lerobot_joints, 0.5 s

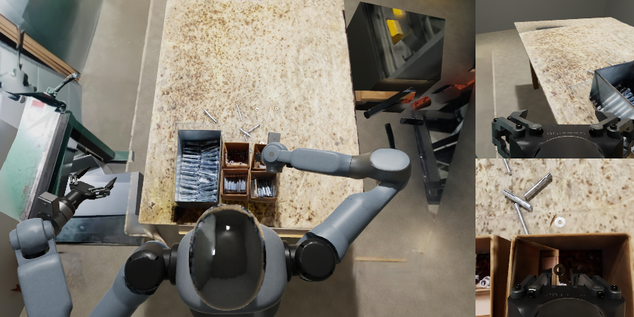R joints -151 -42 96 116 148 -4 59, 418 -140 32, 26 7 -96, -12 -99 -10, 27. L joints 130 -51 -111 -122 -53 34 51, 307 448 272, 77 -32 -56, -39 -92 -1, 103. Camera 21 -11 1248, 32 -2 -95, -3 -100 1
{"right_j1.pos": -151.4, "right_j2.pos": -41.6, "right_j3.pos": 95.5, "right_j4.pos": 116.2, "right_j5.pos": 147.7, "right_j6.pos": -3.7, "right_j7.pos": 59.2, "right_grip.pos": 26, "left_j1.pos": 130.0, "left_j2.pos": -50.9, "left_j3.pos": -111.2, "left_j4.pos": -122.4, "left_j5.pos": -52.7, "left_j6.pos": 34.1, "left_j7.pos": 50.9, "left_grip.pos": 100}

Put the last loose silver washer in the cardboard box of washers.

{"right_j1.pos": -139.2, "right_j2.pos": -41.5, "right_j3.pos": 102.3, "right_j4.pos": 114.7, "right_j5.pos": 165.1, "right_j6.pos": -16.7, "right_j7.pos": 70.0, "right_grip.pos": 31, "left_j1.pos": 130.0, "left_j2.pos": -50.9, "left_j3.pos": -111.2, "left_j4.pos": -122.4, "left_j5.pos": -52.7, "left_j6.pos": 34.1, "left_j7.pos": 50.9, "left_grip.pos": 100}
